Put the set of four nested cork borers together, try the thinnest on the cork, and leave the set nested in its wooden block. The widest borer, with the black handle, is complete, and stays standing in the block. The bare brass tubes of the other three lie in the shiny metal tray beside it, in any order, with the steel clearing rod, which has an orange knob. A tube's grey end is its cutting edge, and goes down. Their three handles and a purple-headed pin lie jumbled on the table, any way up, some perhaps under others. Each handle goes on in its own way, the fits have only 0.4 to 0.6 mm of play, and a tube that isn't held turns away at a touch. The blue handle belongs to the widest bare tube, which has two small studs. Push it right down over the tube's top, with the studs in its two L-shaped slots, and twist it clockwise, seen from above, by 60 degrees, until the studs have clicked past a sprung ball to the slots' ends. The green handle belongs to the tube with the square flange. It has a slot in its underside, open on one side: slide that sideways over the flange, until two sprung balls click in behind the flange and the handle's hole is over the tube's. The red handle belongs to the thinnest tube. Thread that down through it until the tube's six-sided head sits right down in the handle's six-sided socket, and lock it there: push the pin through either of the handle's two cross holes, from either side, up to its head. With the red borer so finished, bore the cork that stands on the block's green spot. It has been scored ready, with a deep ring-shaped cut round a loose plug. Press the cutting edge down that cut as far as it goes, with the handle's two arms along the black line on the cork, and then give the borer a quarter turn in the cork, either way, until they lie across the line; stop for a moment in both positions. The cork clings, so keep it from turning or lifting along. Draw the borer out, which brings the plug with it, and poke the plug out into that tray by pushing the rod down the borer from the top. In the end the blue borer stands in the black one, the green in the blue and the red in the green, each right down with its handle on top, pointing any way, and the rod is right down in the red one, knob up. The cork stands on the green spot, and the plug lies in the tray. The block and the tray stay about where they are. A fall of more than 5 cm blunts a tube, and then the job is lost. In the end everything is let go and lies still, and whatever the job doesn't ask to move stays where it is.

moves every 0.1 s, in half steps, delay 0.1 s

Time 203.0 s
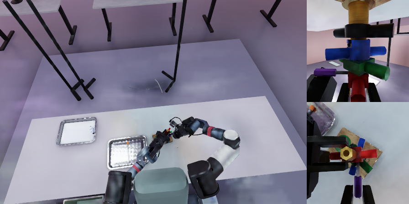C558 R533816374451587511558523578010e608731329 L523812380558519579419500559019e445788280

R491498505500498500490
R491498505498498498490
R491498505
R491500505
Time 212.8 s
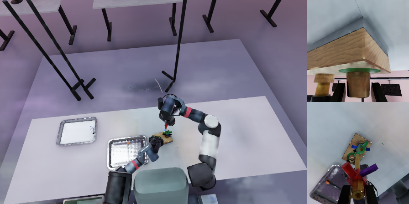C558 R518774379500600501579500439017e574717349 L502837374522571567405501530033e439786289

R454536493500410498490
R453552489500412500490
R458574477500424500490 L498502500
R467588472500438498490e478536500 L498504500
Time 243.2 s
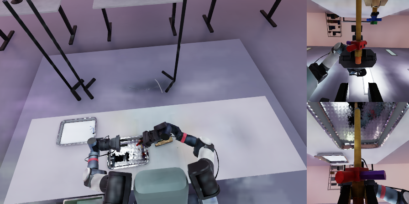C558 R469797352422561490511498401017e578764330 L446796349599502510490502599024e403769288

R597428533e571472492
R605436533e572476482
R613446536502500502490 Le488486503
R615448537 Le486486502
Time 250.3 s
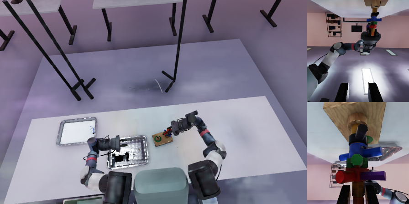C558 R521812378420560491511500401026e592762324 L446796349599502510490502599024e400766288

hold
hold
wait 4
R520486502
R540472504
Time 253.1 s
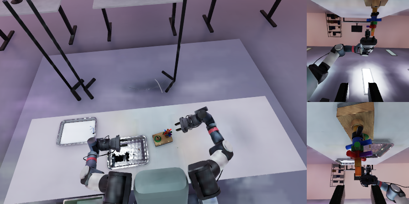C558 R537801380420560491511499401034e600755323 L446796349599502510490502599024e400766288

done
